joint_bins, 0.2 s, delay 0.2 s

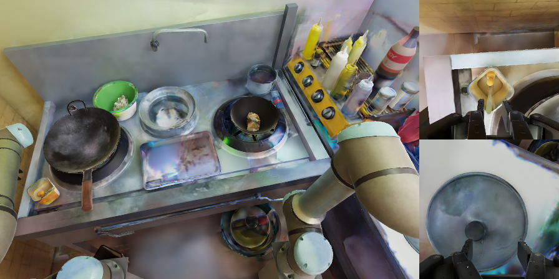R joints -5 -84 102 -108 -90 -33, 86 -897 214, 0 0 -100, 88 47 0, 62. L joints 114 -90 106 -106 -90 113, 380 686 222, 0 0 -100, 100 3 0, 26. Camera -121 -46 1085, 56 -3 -83, -9 -100 -2

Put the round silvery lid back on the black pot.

127 129 128 128 128 127 179 128 128 128 128 128 128 75
